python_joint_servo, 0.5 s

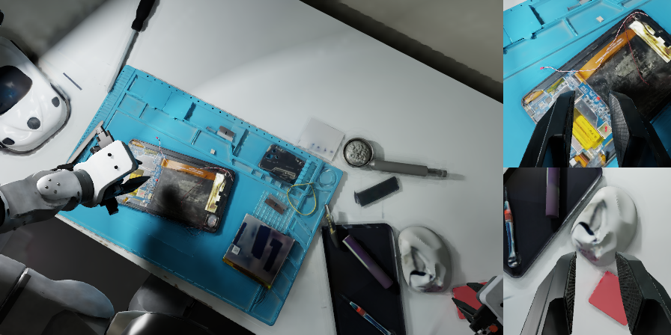R joints -62 -80 86 49 61 -24 78, 267 -298 108, 18 56 -81, 94 -33 -1, 27. L joints -21 114 -75 -29 -73 -18 -3, 197 228 76, 57 -34 -75, -52 -85 -1, 23. Camera 153 0 861, 17 9 -98, 49 -87 0
right.servo_j([-1.084, -1.398, 1.501, 0.860, 1.064, -0.414, 1.355])
right.gripper.move(0.027)
left.servo_j([-0.362, 1.993, -1.309, -0.501, -1.267, -0.321, -0.055])
left.gripper.move(0.023)

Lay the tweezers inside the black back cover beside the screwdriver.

left.servo_j([-0.350, 2.005, -1.540, -0.355, -1.593, -0.410, 0.086])
